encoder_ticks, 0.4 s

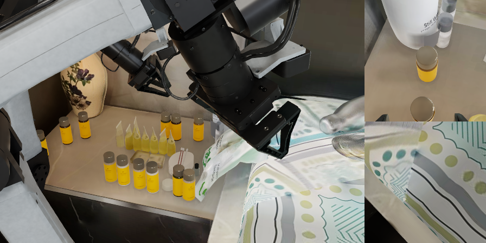R joints -12 76 99 -83 -7 -11, 276 -185 315, 51 2 -86, 3 -100 0, 98. L joints 32 92 68 -37 38 50, 375 261 151, 65 -32 -69, -46 -89 -2, 37. Camera -34 -539 615, 42 74 -53, 87 -49 0
1914,2911,3173,1104,1970,1920,98,2408,3100,2817,1632,2482,2616,37

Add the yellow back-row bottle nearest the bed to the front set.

1914,2911,3173,1104,1970,1920,98,2355,3172,2847,1696,2480,2576,38
